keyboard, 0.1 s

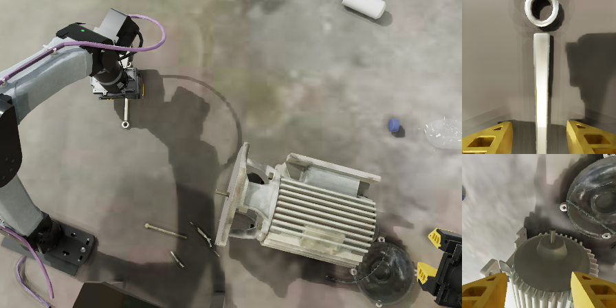R 346 671 -55, -11 93 35, -26 32 -91, 44. L -249 849 296, 0 100 0, 100 0 2, 36. Camera 861, 0 98 18, 100 0 0

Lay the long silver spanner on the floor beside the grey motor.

L> x36
